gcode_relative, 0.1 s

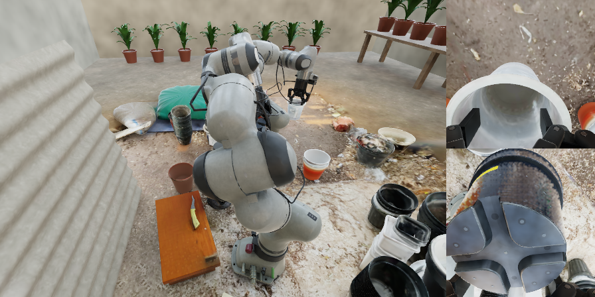R -70 -61 478, 32 -20 -93, 56 83 2, 83. L 171 560 311, -5 -10 -99, 83 -55 1, 70. Camera -121 -803 932, -11 79 -60, 99 14 0

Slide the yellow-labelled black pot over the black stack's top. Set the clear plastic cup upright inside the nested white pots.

T1 G91 G1 X-13.0 Y3.1 Z2.7 A0.0 B0.0 C2.7 S72.8
T2 G91 G1 X10.3 Y-9.7 Z-1.5 A0.1 B0.1 C-2.2 S88.0
